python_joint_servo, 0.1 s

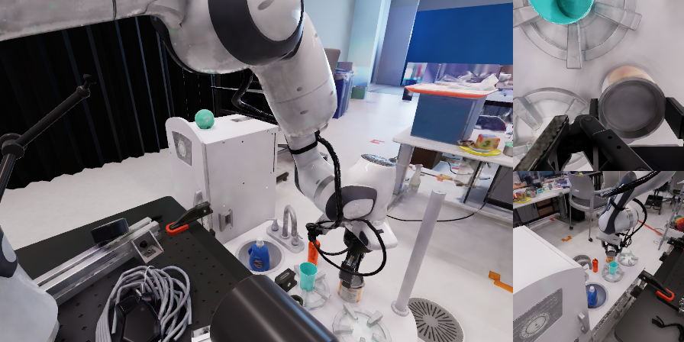R joints 2 77 -9 -78 20 153 55, 644 -77 67, -1 1 -100, 96 28 0, 64. Camera 135 -319 619, 55 72 -43, 79 -61 0
arm.servo_j([0.028, 1.348, -0.162, -1.358, 0.358, 2.675, 0.956])
arm.gripper.move(0.064)

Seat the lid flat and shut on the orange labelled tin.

arm.servo_j([0.029, 1.381, -0.168, -1.311, 0.357, 2.667, 0.973])
arm.gripper.move(0.024)
